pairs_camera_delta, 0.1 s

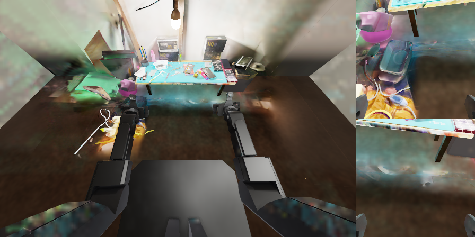R 286 -88 640, 7 -47 88, 99 -6 -11, 99. L -257 -72 639, -11 -46 88, 99 5 15, 99. Base. Camera 634, 0 -50 -87

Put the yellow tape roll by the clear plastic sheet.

R: position x=+0 y=+0 z=+0 | L: grip=-1 | base forward=+10 left=-1 turn_left=-0.2
